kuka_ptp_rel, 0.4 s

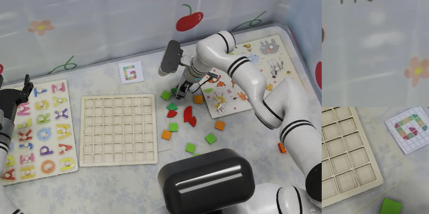R joints 63 111 -92 -32 -135 -70 137, 457 -110 15, 14 22 -97, 84 -54 0, 24. L joints -11 -118 50 87 112 56 -121, 513 327 221, 93 -26 -27, -27 -96 -1, 64. Camera -47 97 1212, 36 -11 -93, -28 -96 0

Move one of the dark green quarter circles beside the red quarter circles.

R: PTP_REL {A1 -3.77, A2 -0.19, A3 -1.03, A4 -10.89, A5 -2.75, A6 -4.76, A7 10.94}
R: GRIP(19.6)
